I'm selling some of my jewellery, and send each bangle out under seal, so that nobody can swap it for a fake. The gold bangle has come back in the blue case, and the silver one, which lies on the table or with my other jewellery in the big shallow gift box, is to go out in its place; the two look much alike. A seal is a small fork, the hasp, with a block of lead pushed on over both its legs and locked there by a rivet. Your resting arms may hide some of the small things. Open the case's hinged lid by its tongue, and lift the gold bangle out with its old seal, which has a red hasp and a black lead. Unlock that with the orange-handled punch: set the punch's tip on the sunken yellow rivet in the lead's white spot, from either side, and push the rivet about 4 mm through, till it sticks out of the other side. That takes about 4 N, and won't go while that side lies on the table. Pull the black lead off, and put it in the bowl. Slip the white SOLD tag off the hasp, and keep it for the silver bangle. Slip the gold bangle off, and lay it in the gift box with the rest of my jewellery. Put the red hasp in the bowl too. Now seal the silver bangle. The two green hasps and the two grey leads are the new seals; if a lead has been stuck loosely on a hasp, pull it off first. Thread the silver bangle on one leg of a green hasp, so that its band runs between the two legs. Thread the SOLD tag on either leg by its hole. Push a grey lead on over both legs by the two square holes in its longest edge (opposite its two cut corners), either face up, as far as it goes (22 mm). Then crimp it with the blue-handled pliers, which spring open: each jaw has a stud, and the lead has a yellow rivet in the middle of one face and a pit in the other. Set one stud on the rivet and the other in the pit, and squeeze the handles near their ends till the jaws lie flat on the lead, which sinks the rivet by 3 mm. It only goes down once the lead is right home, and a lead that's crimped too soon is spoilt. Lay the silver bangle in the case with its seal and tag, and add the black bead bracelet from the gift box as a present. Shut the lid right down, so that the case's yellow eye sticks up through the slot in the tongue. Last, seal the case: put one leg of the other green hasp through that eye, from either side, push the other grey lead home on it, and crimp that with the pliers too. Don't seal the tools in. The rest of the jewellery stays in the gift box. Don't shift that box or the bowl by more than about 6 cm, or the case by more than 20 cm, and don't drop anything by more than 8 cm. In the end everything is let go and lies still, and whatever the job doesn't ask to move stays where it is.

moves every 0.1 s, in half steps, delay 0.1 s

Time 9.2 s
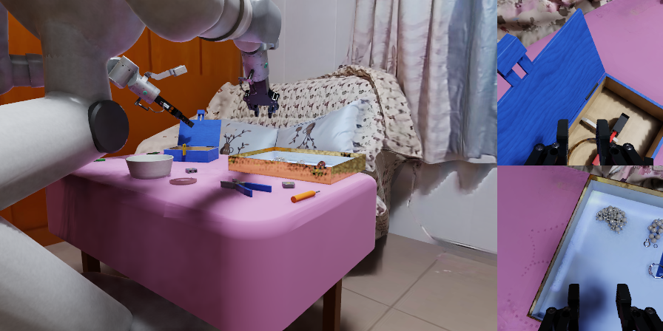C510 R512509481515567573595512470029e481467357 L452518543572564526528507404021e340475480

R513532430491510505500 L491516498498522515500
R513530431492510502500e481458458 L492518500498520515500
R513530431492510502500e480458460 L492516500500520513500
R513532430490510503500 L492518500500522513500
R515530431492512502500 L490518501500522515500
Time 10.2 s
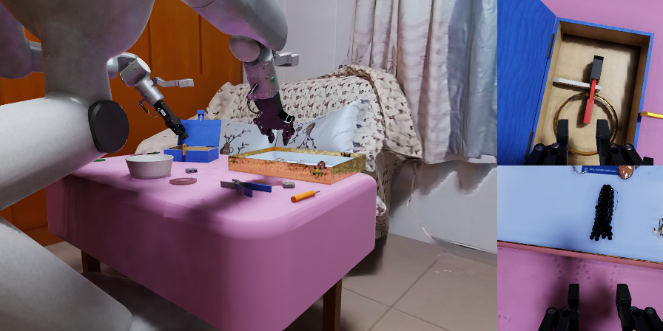C510 R519524447526577559586509450029e466450341 L447529539557582497487505401021e345464497

R513534430492514500500 L496518501500522515500
R513532430491514498500 L496518501500522515500
R513532430491516498500 L501508502500514508500
R513534430491516498500 L504500505
R512532434494514500500
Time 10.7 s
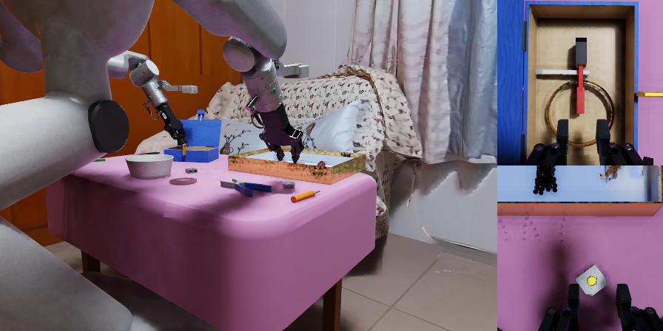C510 R522531430534580550579505439029e459444339 L446533540549587489473503404021e350460502

R508520456496510499500
R504516465496508499500
R505516467496508499500
R504516465496508499500
R506512471498506499500
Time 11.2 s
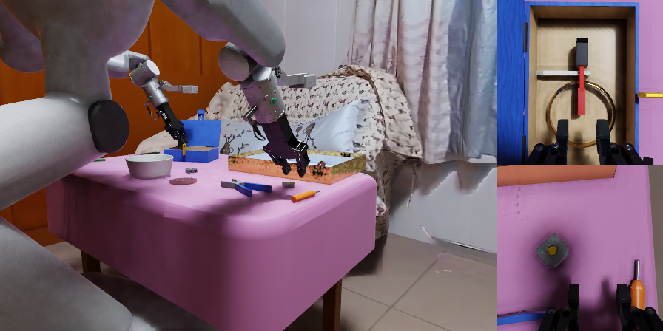C510 R524536421538581544574502433029e455442338 L446533539549587489473503404021e351460502

R505512476498506499500
R503510482
R502508485e505492496
R502506485498504501500e507492496
R501508483
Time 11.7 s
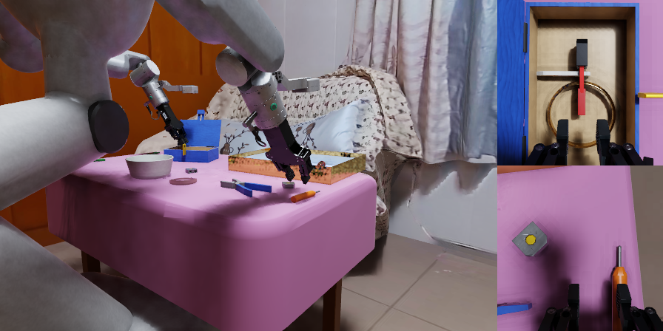C510 R525538416540582542571501430029e454441338 L446533539549587489473503404021e351460502

R500508485498502501500
R500506492
hold
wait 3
R511512495 L512516497498500509500
R521522492500502500500 L519528494499500517500
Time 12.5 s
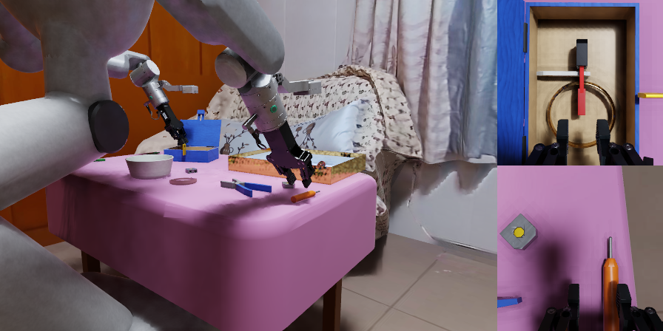C510 R526540414540582540571500429029e455441338 L446534540546588489473502404021e353460502

R521518494 L523524493500502515500
R513516500 L516520497500500508500
R505516503 L512520499
R501514504 L510518499
R501508502 L506510498
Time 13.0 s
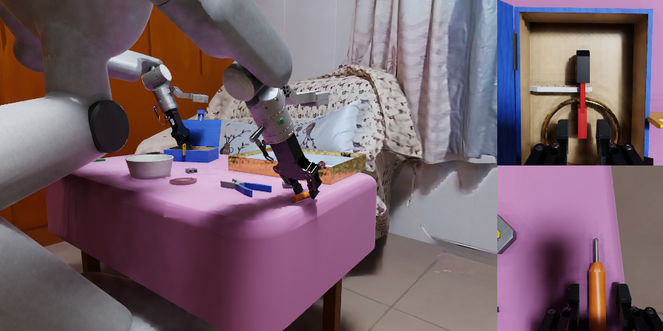C510 R528545413541582540570500428029e457444339 L451540539540591489472500404021e361460503

R501502502500500500471 L503510497
R501500502500500500471 L503514497
R501500502500500500483 L505516496
R499500502500500500488 L505516496
R498500501500500500488 L503512497
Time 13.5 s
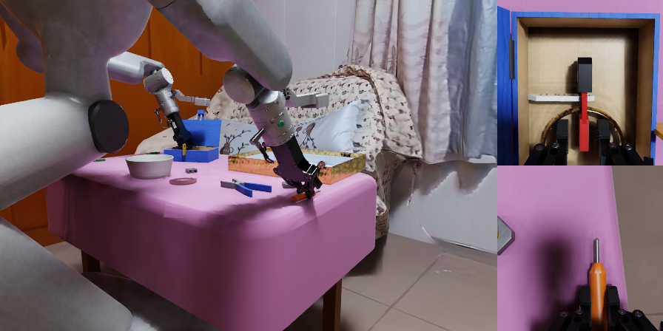C510 R528545413541582540570500428012e457444339 L452542538540591489472500404021e363461502

R500500500500500500488e508496498 L501508498501500502479
Re508496498 L499504498501500502479
L500500500500500500489
L500500500500500500495
L500500500500500500495
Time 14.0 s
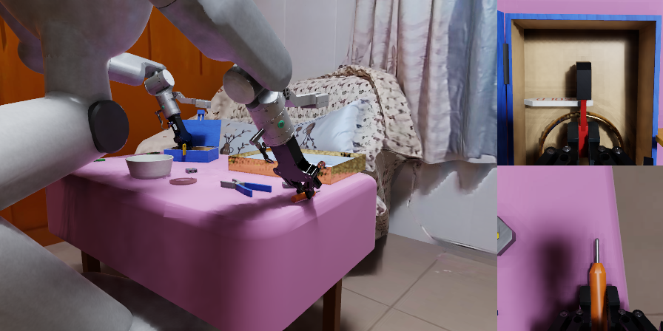C510 R528545413541582540570500428012e458443339 L452543538539591489472500404006e363461502

L500500500500500500495
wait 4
R490472507502498501490 L500474500
R482446516504496505490 L500450500
R465454529508490512490 L500442506
R452474541511488517490 L500450506
R448482544509488518490 L499456504
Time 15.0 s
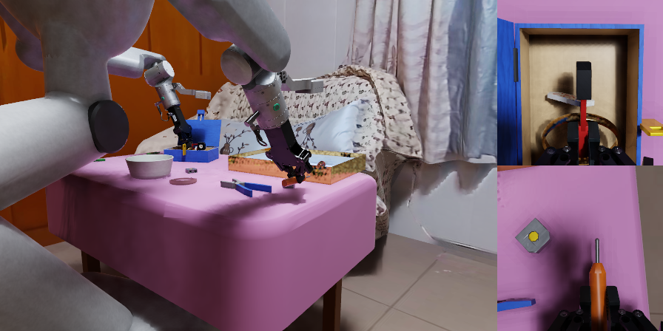C510 R521537419532583547573510432012e458439337 L452534538539592488472500404006e361458504

R449482546511486517490 L501456502
R445482547512486519490 L499454504
R447484545512486519490e501508504 L501456504
R447482547511486517490e499514504 L505456490499500496495e481480512
R451482548511488517490 L509456474498500492495e476484509
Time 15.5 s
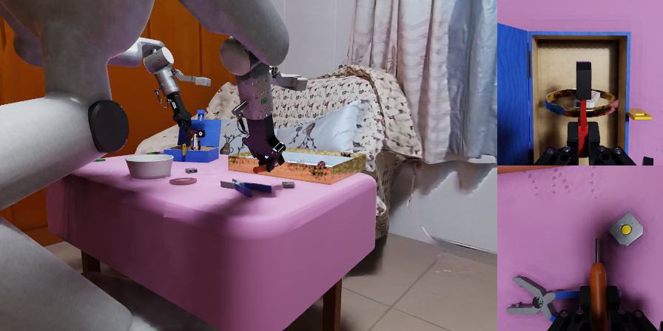C510 R508533430511581557577529443012e461439337 L453523536540591487472499404006e357456506

R448482551514488519490 L507460475502500493495
R450482548513486517490 L514470456499500490495
R449482546511486517490 L521478437498500486495
R450482548511488517490 L521486429495500485495
R468488532507492510490 L512492455497502490495
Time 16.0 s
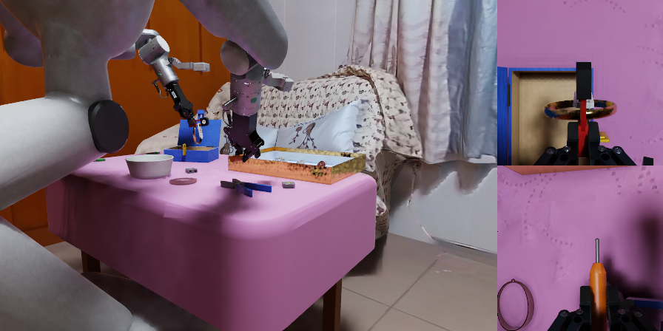C510 R494529442492575566576547456012e464442338 L458515524549586487472501404006e352457504

R468488532510490512490 L512502455497502490495
R454484541511488516490 L519502442497500488495
R450484544511488517490 L520508425494502487495
R467488530508492512490 L513504452497500490495
R469490530507492510490 L513510452495500491495
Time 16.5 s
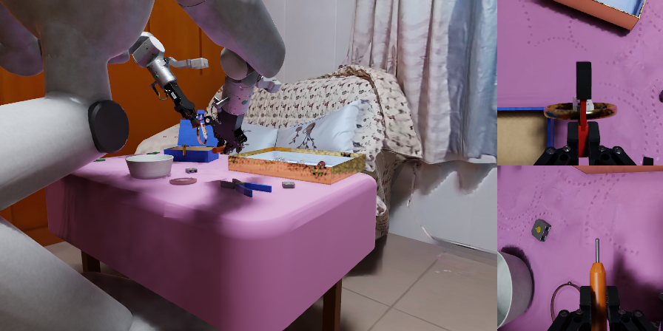C510 R485526450478568570573559466012e469447340 L462516511557581484471502404006e349464498

R456486540511488516490 L519516442495502489495
R449482546511486517490 L522522427494502487495
R469488530507492510490 L514512450495502491495
R488494524504496505490 L514516450495502491495
R497496526503498503490 L521520444497502488495
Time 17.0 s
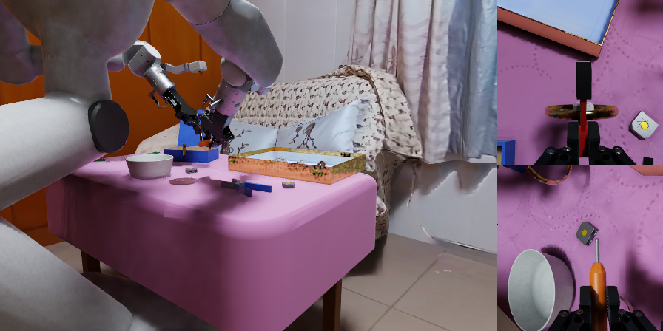C510 R476524458465560572568569476012e472452343 L466520500564575482470502405006e348470491

R500496529 L520526432493502490495
R499498519501498502490 L513518452494502493495
R498498509 L512514461496502495495
L513514467498500494495
L510516464496500495495
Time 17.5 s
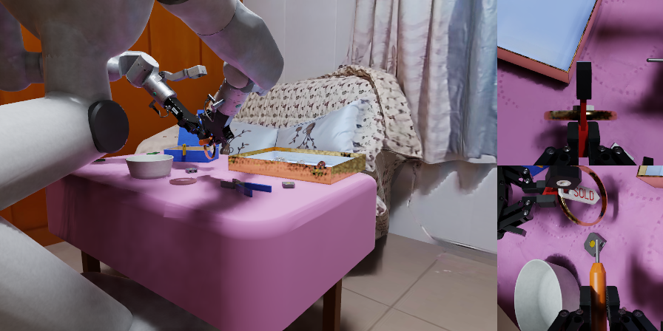C510 R476523462464559572568570477012e473455345 L470524488568570479469501405006e348474485

L508514471
L506512477498502499495
L508508483
L506506486499500498495
L504506486499500496495
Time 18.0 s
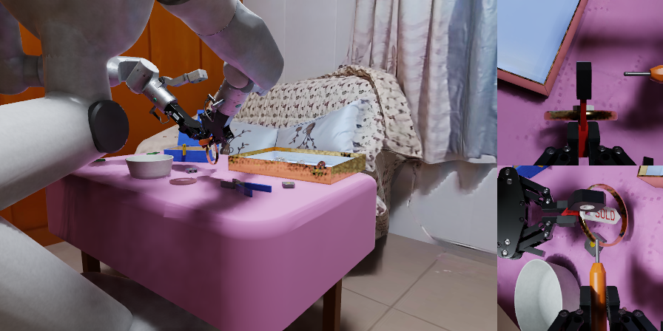C510 R476523462464559572568570477012e473456345 L472527482570568477468501405006e349476482

L504506484
L504506486
L503504489498500499495
L501502496
hold
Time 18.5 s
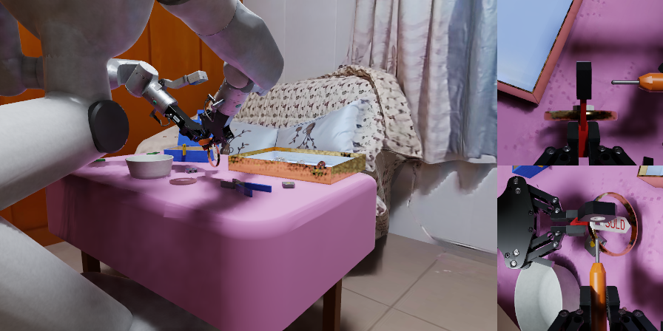C510 R476523462464559572568570477012e473456345 L473528480571567476468500405006e349477481

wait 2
R502500506502502499490
R505500511
R506500515504504499490
R506500513
R504500507
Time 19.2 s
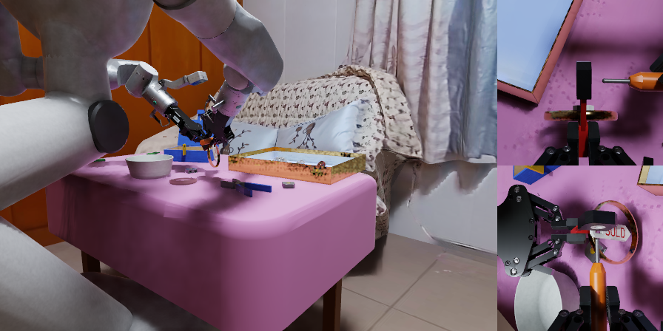C510 R477523464465558574568570477012e473457346 L473528480571567476468500405006e349477481

R503500503
hold
hold
R502500506
R505500511
R504500513
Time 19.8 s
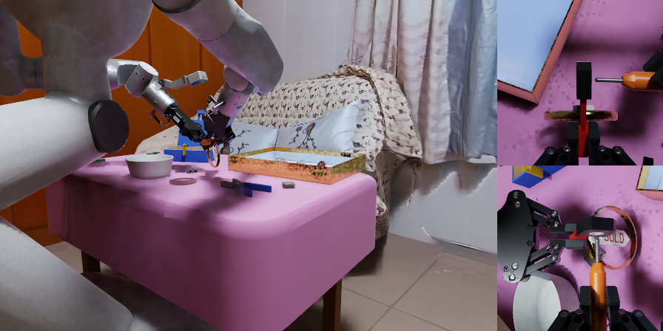C510 R478523466465558574568570477012e473458347 L473528480571567476468500405006e349477481

R504500513
R504500513
R506500513
R505498509 L500500494
R506498505 L500500494
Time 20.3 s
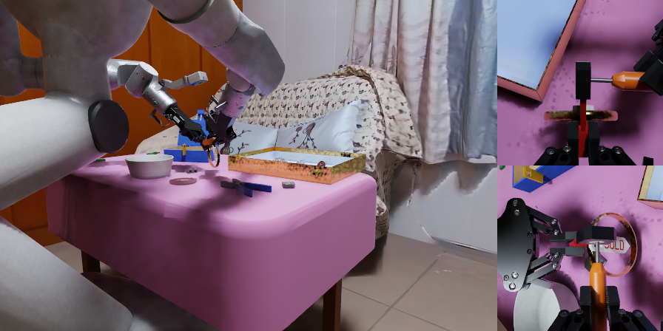C510 R478523468465558574568570477012e474459348 L473528481571567477469500405006e349477481

R503498503 L501500496
R503498503 L501500496
R503498503 L501500496
R503498503 L501500496
R503498503 L501500496
L501500496
L501500496
L501500496
L501500496
L501500496
L499500496
R497498484 L499500496
R491498469 L501500496
R481476477498492494490
R473454493497484488490 L499500511
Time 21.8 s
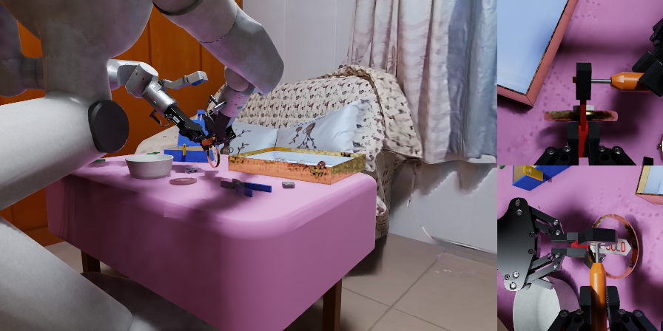C510 R476522464465559573569569478012e475458347 L473528478571566475467499406006e349477481

R487438512500478479490 L499500511
R505440517500474473490 L497500511
R531460514502474470490 L498502513
R550482506503476468490 L498502513
R559510495501478466490 L498502513
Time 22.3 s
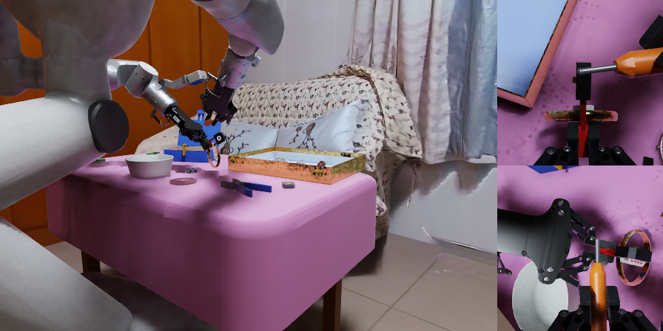C510 R480511467465567566586551494012e485455347 L473528478571566475467499406006e349477481

R564524490501480468490e572464504 L498502513
R540522488499488482490e548472500 L498502513
R532534482496490480490 L498502513
R541548482498488473490 L497502511
R532544482496488480490 L498502509
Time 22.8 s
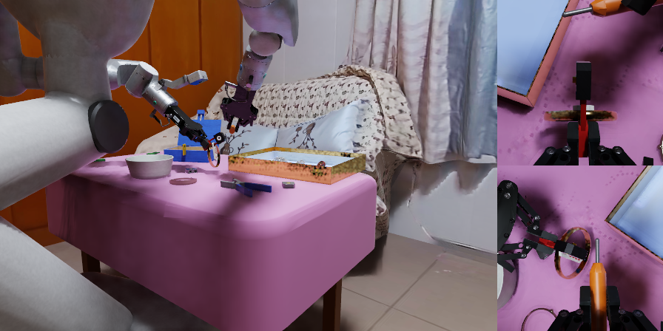C510 R493518465475574563596528506012e497449348 L473528479571566475468499405006e349477481

R520550482496488480490 L498502507
R518562484497488476490 L500502506
R514558483496492480490 L500502506
R505552490499494482490 L499502504
R498550492499494484490 L499500504
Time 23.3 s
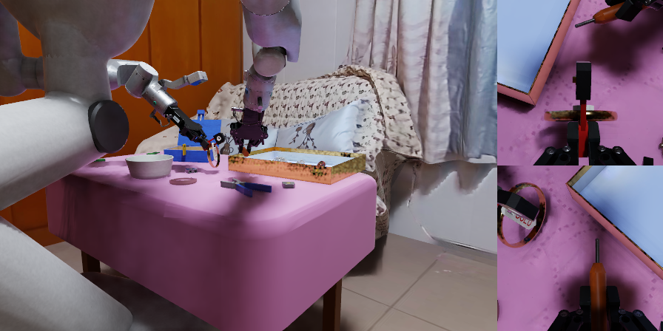C510 R498532462485579560599509513012e501448350 L473528479571566475468499405006e349477481

R493544492497494488490 L499500504
R496536495497496490490 L499500504
R497528497499496490490 L499500504
R495516497 L499500504
R495514497
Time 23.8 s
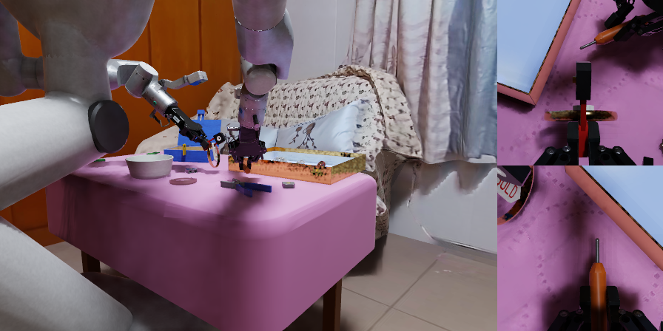C510 R497540461490581558599500517012e502450352 L473528479571566476468499405006e349477481

R499516498
R499516498
R500514500
R498514501
R498516499
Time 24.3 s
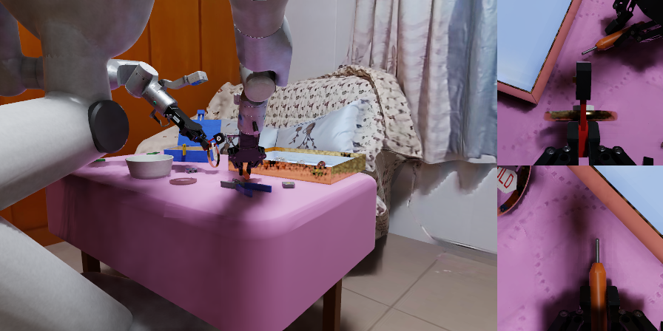C510 R498544461490581558599500517012e501452352 L473528480571566476468500405006e349477481

R498510499
R499504498500500500514
R499502498500500500511
R499502496500500500508
R499502496
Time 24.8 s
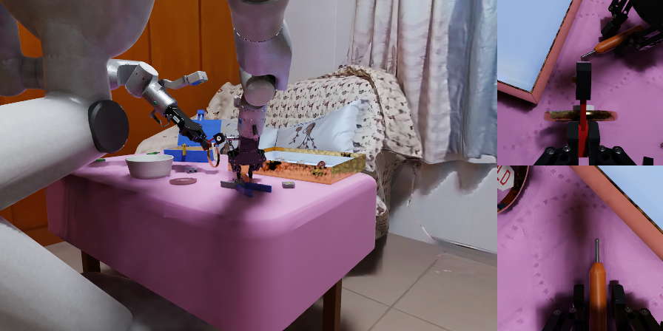C510 R498545461490581558599500516022e501453353 L473528480571566476468500405006e349477481

R499502496
R499502496
R499502496
R499502496
R499502496
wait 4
R499472502500500506500 L488474522512506492495
R495446506500500513500 L476448545525514484495
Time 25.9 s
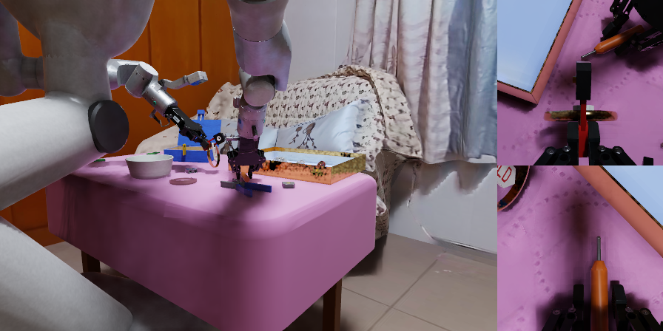C510 R497541461488580558599504516022e502452353 L472524482573565477465507407007e346476482

R493444510500498523519 L473458537531514487495
R487458514499498534519 L480478516533510490495
R492468515498500536512 L494502487531510493495
R495468518500500535500 L505518480534510494495
R493470519500500535500 L519538465532510495495
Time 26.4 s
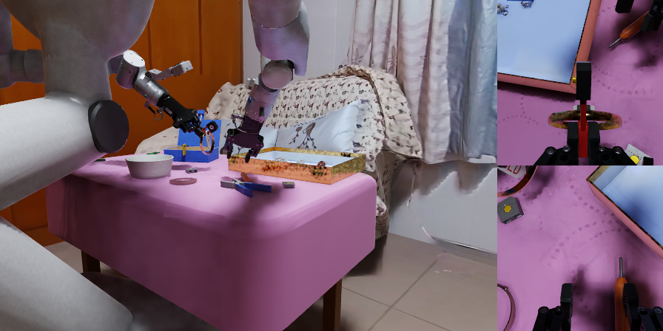C510 R493532464465574558593532517040e505450354 L469522486576564490459536416006e341473484

R493474519499500534500 L528548460529510498495
R498484513500498521500 L521534465516508499495
R495486512500498523500 L509512483
R487480512499500534500 L503504495
R487478514498500536500 L503502495
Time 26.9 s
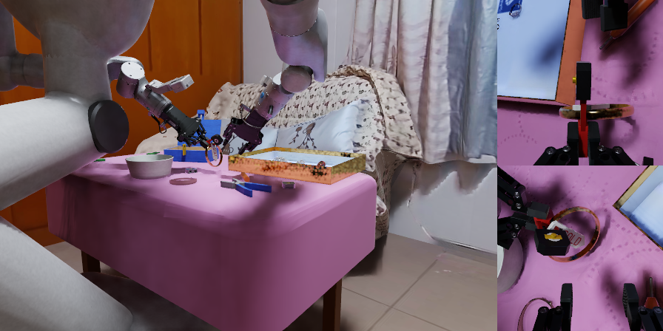C510 R490526467445561558581557517040e508453359 L473528481577564496456548424007e343475483

R488478516499498538500 L501502496
R490478515500498535500 L501502496
R493480512499500532500 L501504496
R494486508499500523500 L501504496
R493496510501500510500 L501502496
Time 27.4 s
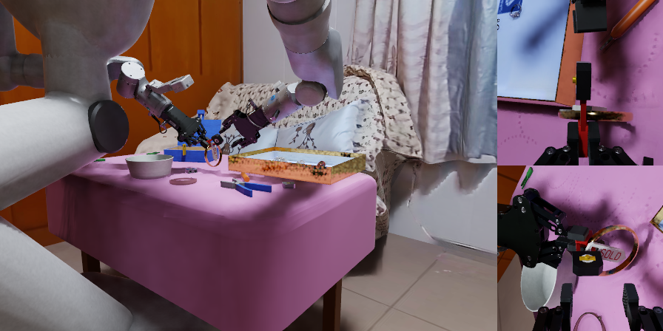C510 R487521470429542557560578517040e510457365 L473528481577564496456548424007e344475483

R489500512502500506500 L501502496
R488502510 L501502496
R488502510499500504500 L501502496
R488502510499500504500 L501502496
R492500507 L501502496
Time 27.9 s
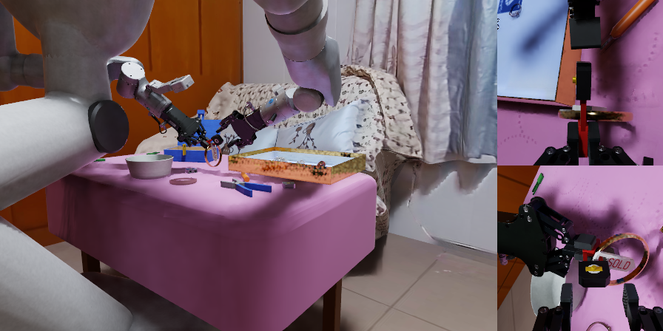C510 R484522472428540557557580517040e510459367 L473528481577564496456548424007e344475483

R497500503 L501502496
hold
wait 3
R488506510
R478512517
R473512521
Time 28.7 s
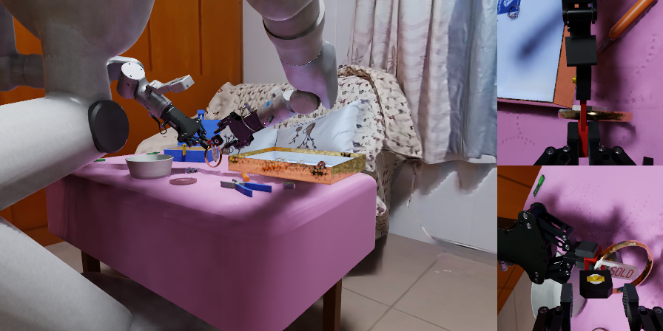C510 R481524474428539557557580517040e509462369 L473528481577564496456548424007e344475483

R475512520
R487506512501500502460
R497500505501500502460
R500500500500500500473
R500500500500500500474
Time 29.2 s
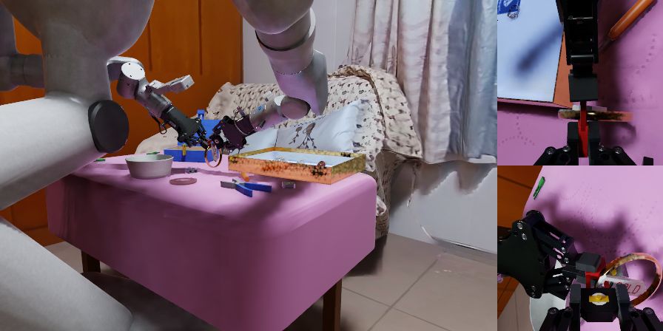C510 R479525476427539557556581517027e507464370 L473528481577564496456548424007e344475483

R500500500500500500474
hold
R508494493
R517490487
R513492488
R512494490
R514492490
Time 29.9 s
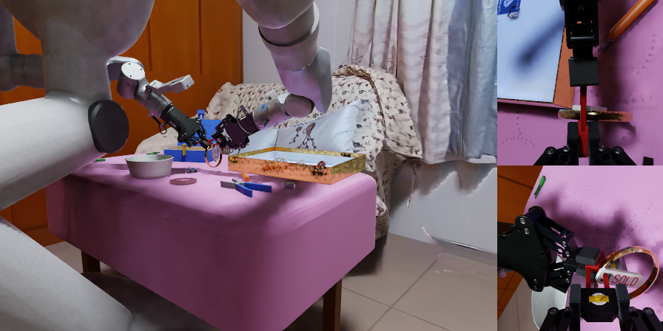C510 R481524474427539557556581517027e508462369 L473528481577564495456548424007e344475483

R516492489
R508494493
R507494494
R508492491
R512492490
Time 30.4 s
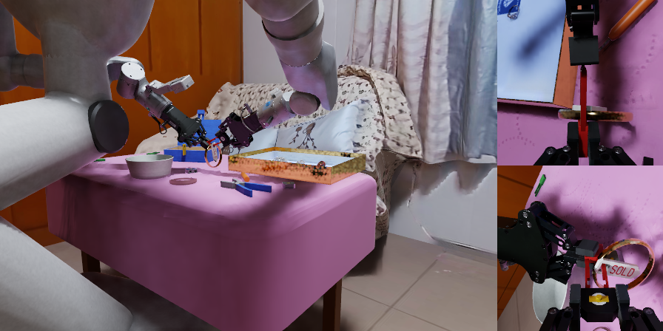C510 R484522472427539557556581517027e509460368 L473528481577564496456548424007e344475483

R510494491
R507496496
R503496497
hold
hold
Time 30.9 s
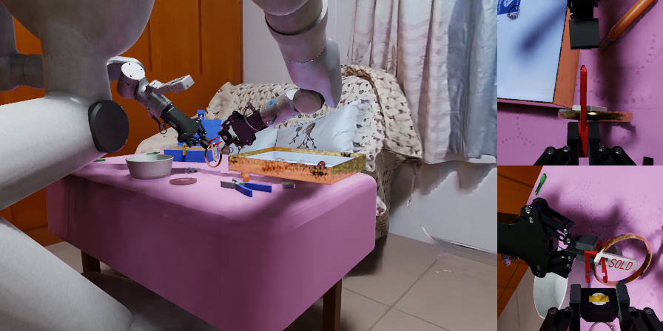C510 R485522471428539557556581517027e510459367 L473528481577564496456548424007e344475483

hold
hold
hold
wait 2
R486500502504494493490 L481490520500504500495
R470502503506488484490 L460480541500510500495
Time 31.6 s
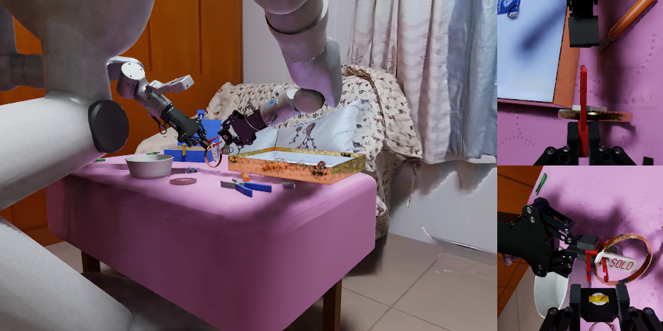C510 R484521471427540556558579519027e510459367 L472528481577564493455547424007e342474484

R462502499503486482490 L451474560502512499495
R475500499501490489490 L470482540502506499495
R477502499503490489490 L468488539502506499495
R468504499503486482490 L455488538499514498495
R463500501505484482490 L442490557504512499495
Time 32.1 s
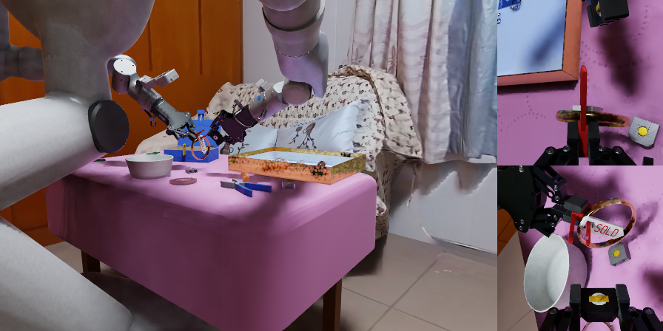C510 R477522471428548550566570528027e511458367 L461523490576563485447547429007e334467488

R477500500503490489490 L464496540504506501495
R477500500503492489490 L462502534501508502495
R469502501503488482490 L451502537500514500495
R460502499503484482490 L437506554502512501495
R475500501503490489490 L461502537502506501495
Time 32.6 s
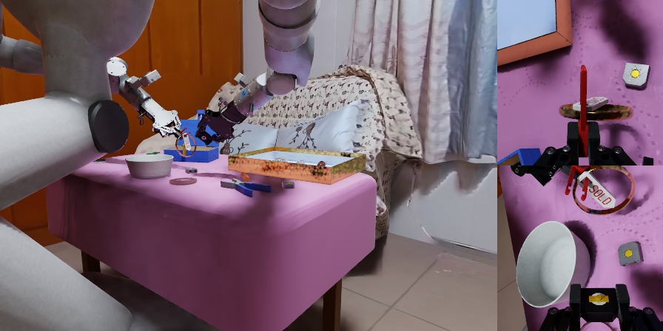C510 R469522471430557544571559538027e512458367 L449523499574563477440548436007e328461491

R477500500503490489490 L462506534502506501495
R471504500503488482490 L449510534500514500495
R463502501503486482490 L437514550501514502494
R475500501501490489490 L463508536500506500495
R476500503503490489490 L465508535502506499495
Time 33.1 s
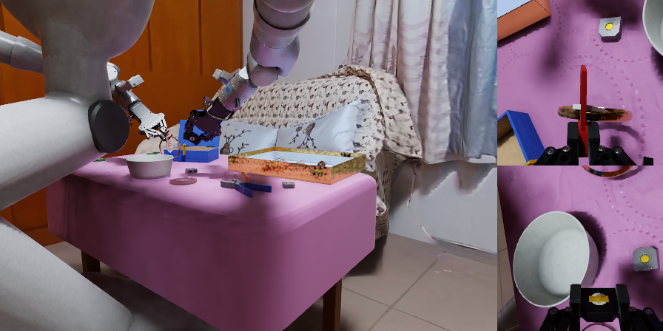C510 R462522471433564538573550546027e513459370 L438526508571564470434548442007e325457493

R470504503503486482490 L451512537500512500495
R461502501505484482490 L439516549501514502495
R476498505503492491490 L464508534501508502495
R468502503504488486490 L490502515
R453508503505480476490
